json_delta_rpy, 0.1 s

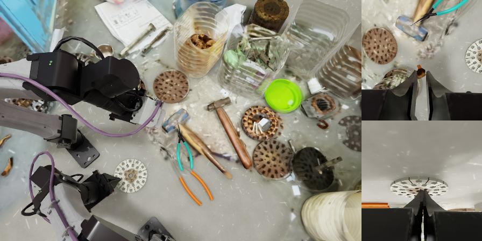R 17 22 27, 26 -3 -97, 15 99 1, 0. L 199 69 196, 39 -42 -82, -88 -44 -19, 13. Camera 114 -167 799, 23 24 -94, 72 -70 0

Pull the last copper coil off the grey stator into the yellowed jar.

{"right": {"position": {"x": -10.0, "y": -1.8, "z": 9.3}, "rotation": {"roll": 0.2, "pitch": 0.1, "yaw": 0.1}}, "left": {"position": {"x": 24.9, "y": 13.4, "z": 10.4}, "rotation": {"roll": -2.1, "pitch": -0.3, "yaw": 6.9}, "grip": 0.00}}
